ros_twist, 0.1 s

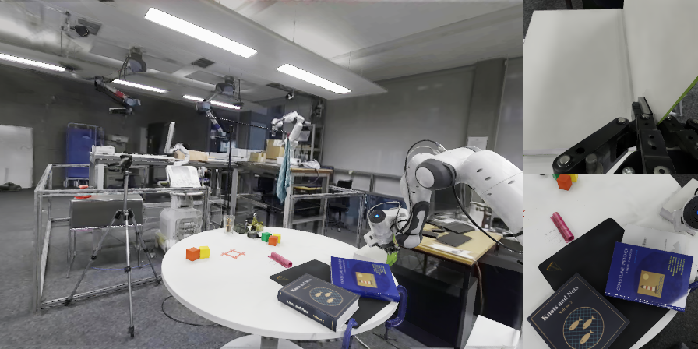R 555 -458 98, 7 -75 -66, -100 -8 -1, 3. Camera 68 939 549, 73 -67 -7, -67 -74 8

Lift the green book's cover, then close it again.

twist: {linear: {x: 0.059, y: 0.028, z: 0.000}, angular: {x: 0.00, y: 0.00, z: 0.19}}
gripper: {position: 0.000}
